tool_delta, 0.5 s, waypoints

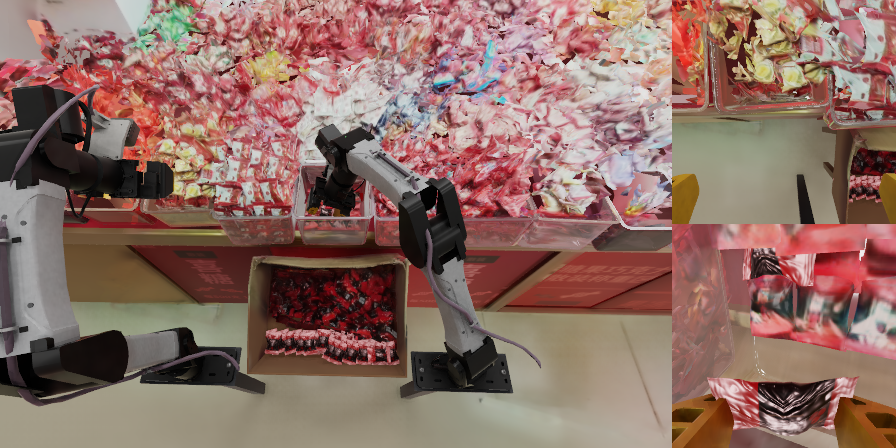R -40 755 455, -35 93 -14, 93 35 -8, 48. L -372 507 377, 0 86 51, 100 2 -3, 94. Camera 835, -1 87 49, 100 1 0

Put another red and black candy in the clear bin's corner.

R493514539499493504488 L500500500
